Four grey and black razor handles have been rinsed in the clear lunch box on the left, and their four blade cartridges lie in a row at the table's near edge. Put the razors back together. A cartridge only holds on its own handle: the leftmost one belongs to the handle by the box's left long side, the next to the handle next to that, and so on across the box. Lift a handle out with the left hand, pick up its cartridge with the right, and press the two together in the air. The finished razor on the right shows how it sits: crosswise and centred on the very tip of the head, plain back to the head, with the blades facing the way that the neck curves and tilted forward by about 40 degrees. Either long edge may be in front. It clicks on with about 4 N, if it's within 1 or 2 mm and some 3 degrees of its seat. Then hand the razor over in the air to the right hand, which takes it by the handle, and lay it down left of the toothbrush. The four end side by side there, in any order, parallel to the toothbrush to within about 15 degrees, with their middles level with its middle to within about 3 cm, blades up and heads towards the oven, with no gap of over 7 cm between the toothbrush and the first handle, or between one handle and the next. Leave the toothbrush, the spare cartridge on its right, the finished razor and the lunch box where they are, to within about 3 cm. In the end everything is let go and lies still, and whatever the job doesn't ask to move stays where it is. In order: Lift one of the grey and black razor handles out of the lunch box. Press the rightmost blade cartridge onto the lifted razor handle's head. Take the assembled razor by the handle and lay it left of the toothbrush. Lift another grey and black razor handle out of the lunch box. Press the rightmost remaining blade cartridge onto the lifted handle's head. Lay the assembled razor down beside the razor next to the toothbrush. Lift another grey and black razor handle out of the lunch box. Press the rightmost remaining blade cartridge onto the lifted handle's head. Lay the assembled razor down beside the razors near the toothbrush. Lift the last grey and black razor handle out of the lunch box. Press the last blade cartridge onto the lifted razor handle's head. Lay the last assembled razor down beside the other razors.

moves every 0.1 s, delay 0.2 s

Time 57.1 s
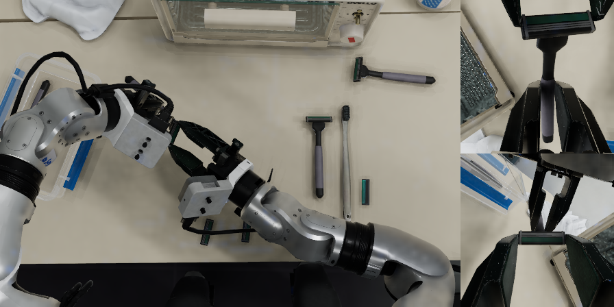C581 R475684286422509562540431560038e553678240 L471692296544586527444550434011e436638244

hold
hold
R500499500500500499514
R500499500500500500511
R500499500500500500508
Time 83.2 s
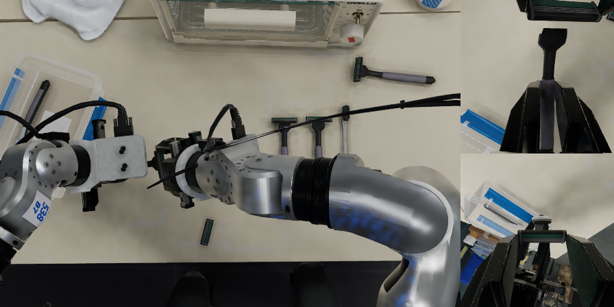C581 R473681272444580519517533407038e537623254 L463690275544589512511508401011e426637227

R501503500
R501503500
R501502500
R501502500
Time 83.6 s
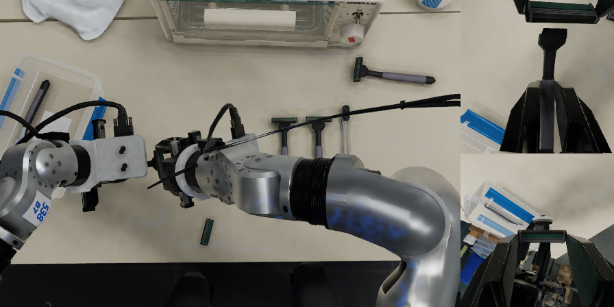C581 R473681272444580519517534407038e536622254 L463690275544589512511508401011e426637227

hold
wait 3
R501502500501500501490
R501503500501499502490
R501503499
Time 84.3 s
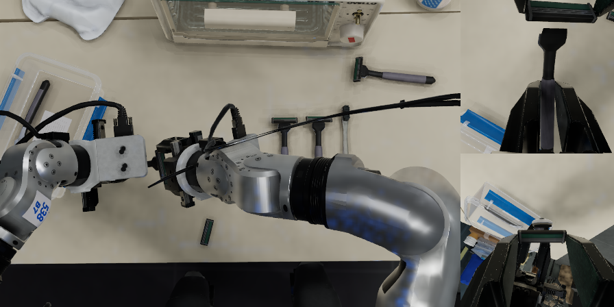C581 R473681272444581519516533407038e536622254 L463690275544589512511508401011e426637227

hold
R500501500
hold
Re497495498
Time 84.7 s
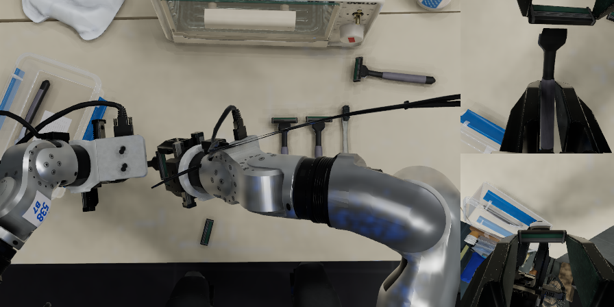C581 R473682272442580518516533407038e537623254 L463690275544589512511508401011e426637227

Re496495498
hold
hold
hold
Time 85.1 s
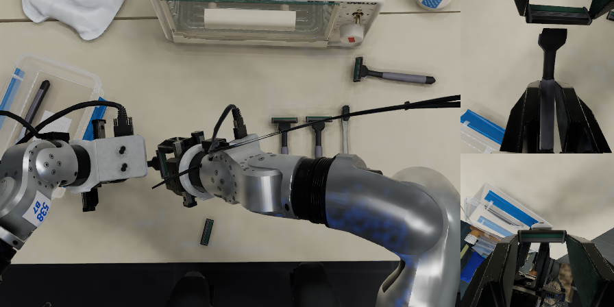C581 R474683272442579519516534407038e536622254 L463690275543589512511508401011e426637227

hold
hold
hold
hold
R499500501501499500490
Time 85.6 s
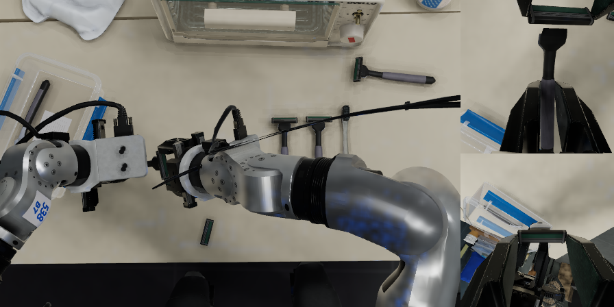C581 R474683272442579519516534407038e536622254 L463690275543589512511508401011e426637227

hold
R499501501
R499502501
R498503502
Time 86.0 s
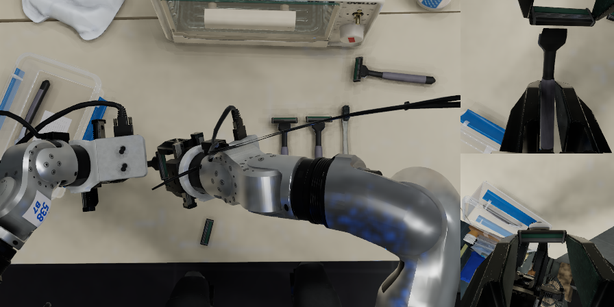C581 R473683272442579519517534407038e536622254 L463690275543589512511508401011e426637227

R498504502
R498504503
R498505503e494499500
R499505502e495499499
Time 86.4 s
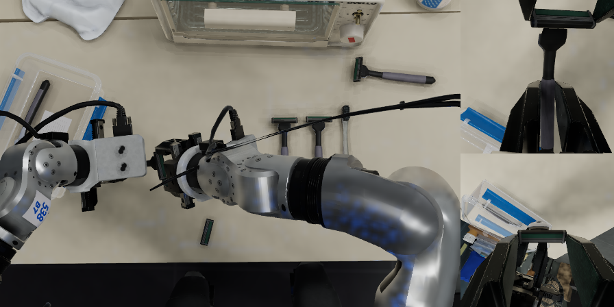C581 R473683272442579519517534408038e535622254 L463690275543590512512508401011e426637227

R500504501
R500502500
hold
hold
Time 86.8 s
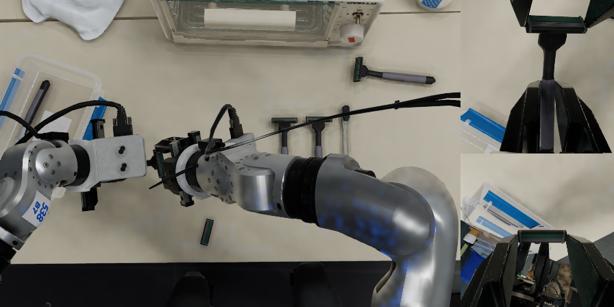C581 R472684273442579520517535408038e534622254 L463690275543589513511508401011e426637227

R500501499499499500514
R500501499499499500511
R500501500499499500508
L498500501
L498500501
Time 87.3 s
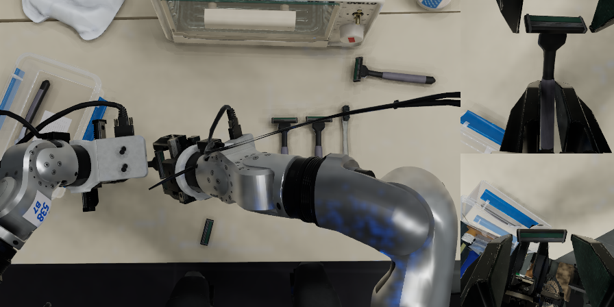C581 R472684272442579518518534408048e534622254 L463690275544589511511508401011e426637227

L498500501
R505498499501503502500 L494505504502499502491
R509496498502505504500 L491509508504499503491
R507500502500510509500 L495509517506492501491
